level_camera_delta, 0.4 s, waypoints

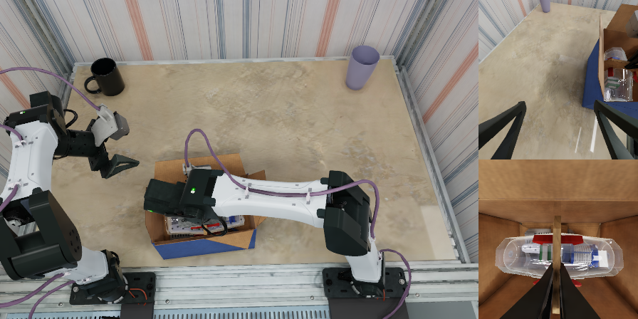R -91 800 318, -6 94 35, 99 1 13, 8. L -268 730 450, 70 64 30, 39 0 -92, 90. Camera 936, -1 87 50, 100 1 0

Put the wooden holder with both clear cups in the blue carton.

R502508500500499501492 L500500500500500500501
